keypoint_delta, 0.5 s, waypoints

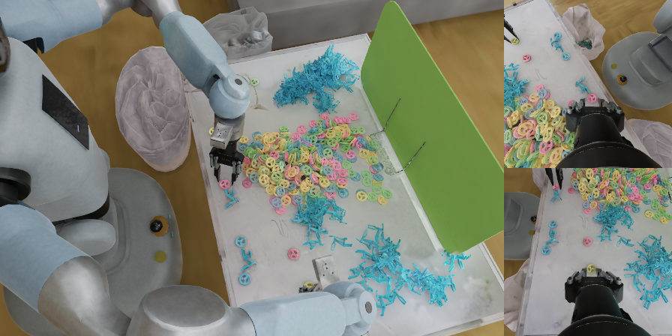R 145 992 179, -6 95 29, 97 -1 24, 29. L -76 992 477, -8 96 -28, -96 0 29, 40. Camera 1005, 0 89 46, 100 0 0

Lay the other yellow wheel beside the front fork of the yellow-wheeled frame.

R500501499508499502488500497 L499499500497501502506500500
